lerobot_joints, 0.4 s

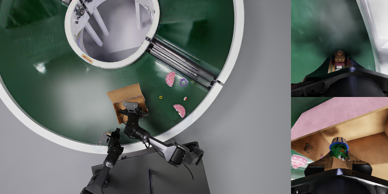R joints 49 121 -98 -28 64 77, 387 -29 88, 46 -17 -87, 34 94 0, 28. L joints -42 96 -47 21 48 -109, 235 164 18, 21 32 -92, -79 62 3, 28. Camera 380 -85 1189, 4 -2 -100, -26 -97 1
{"right_j1.pos": 49.2, "right_j2.pos": 121.0, "right_j3.pos": -98.0, "right_j4.pos": -27.8, "right_j5.pos": 63.5, "right_j6.pos": 77.3, "right_grip.pos": 34, "left_j1.pos": -42.2, "left_j2.pos": 95.9, "left_j3.pos": -47.2, "left_j4.pos": 21.1, "left_j5.pos": 48.3, "left_j6.pos": -108.7, "left_grip.pos": 33}

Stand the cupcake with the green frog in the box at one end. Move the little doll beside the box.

{"right_j1.pos": 49.2, "right_j2.pos": 121.0, "right_j3.pos": -98.0, "right_j4.pos": -27.8, "right_j5.pos": 63.5, "right_j6.pos": 77.3, "right_grip.pos": 31, "left_j1.pos": -42.1, "left_j2.pos": 96.3, "left_j3.pos": -47.3, "left_j4.pos": 21.0, "left_j5.pos": 49.3, "left_j6.pos": -108.4, "left_grip.pos": 28}
